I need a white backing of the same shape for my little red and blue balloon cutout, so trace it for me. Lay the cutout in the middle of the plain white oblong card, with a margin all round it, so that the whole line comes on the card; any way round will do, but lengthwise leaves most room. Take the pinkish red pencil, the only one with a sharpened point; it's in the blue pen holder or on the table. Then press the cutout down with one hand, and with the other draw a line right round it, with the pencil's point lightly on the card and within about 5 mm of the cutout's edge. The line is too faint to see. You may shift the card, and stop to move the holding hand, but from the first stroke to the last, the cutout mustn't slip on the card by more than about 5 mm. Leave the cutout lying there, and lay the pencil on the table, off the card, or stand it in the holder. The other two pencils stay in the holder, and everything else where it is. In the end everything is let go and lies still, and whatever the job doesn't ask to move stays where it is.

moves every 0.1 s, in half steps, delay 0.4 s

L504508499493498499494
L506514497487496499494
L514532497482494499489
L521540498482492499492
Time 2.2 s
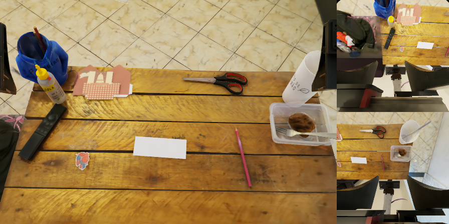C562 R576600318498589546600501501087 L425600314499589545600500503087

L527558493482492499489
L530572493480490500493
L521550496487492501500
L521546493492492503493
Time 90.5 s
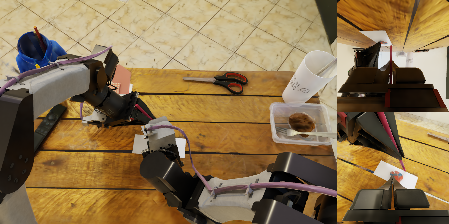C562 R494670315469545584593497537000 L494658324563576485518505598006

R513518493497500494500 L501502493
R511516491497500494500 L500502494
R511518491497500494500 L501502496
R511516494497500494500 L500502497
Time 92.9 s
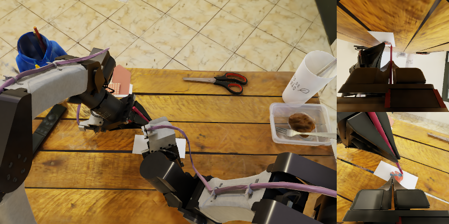C562 R494670315469545584593497537000 L493658322563575481516511598006

R513516493497500494500 L475502511497492503495
R513518493497500494500 L476502513499492504495
R514516494499500493500 L476502513499492504495
R516518496497500492500 L476502513499494504495
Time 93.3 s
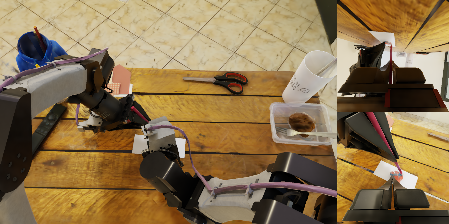C562 R494670314468545584593498537000 L492658322563575480515513598006

R517518494497500492500 L476502513499494504495
R518516496497502492500 L479502513501494504495
R520516497499502490500 L483502511501496504495
R520516497500502492500 L483504511501496504495
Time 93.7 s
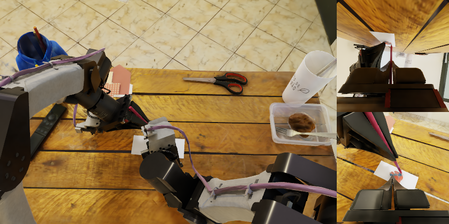C562 R493670314467545583593499538000 L491658322564574480514514598006

R520516497500502492500 L483502511501496504495
R520518497499502490500 L483502511501496504495
R521518496499502490500 L486502511
R521518496499502490500 L492504509
R520516497499502490500 L501502507
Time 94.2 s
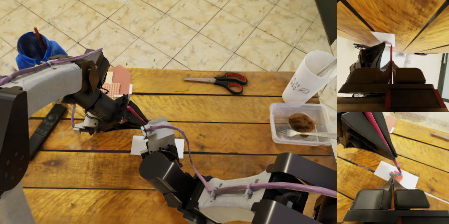C562 R493670314466545583592499538000 L490658322564574480513515598006

R520516497499502490500 L504500507
R520516497499502490500 L504500507
R520516497500502492500 L504500507
R520516497500502492500 L503500506
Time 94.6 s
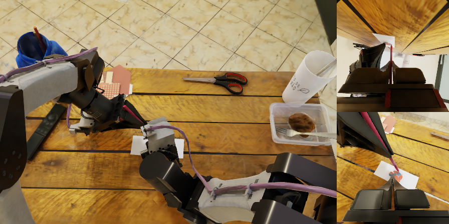C562 R493670314466545583592499538000 L487658323563575481510517598006

R520516497499502490500 L501500504
R521518496499502490500 L500500506
R520516497500502492500 L500500506
R520516497499502490500 L500500506
R521516496499502490500 L500500506
R520516497500502492500 L500500506
R520516497500502492500 L501500504
R521516496499502490500 L501500504
R521518496499502490500 L501500504
R520516497499502490500 L501500504
R520516497499502490500 L501500507
R520516497500502492500 L501500507
R520516497500502492500 L501500510506500500495
R520516497499502490500 L503500508
R521518496499502490500 L503500508
R520516497500502492500 L503500508
R520516497499502490500 L503500508
R520516497499502490500 L501500510
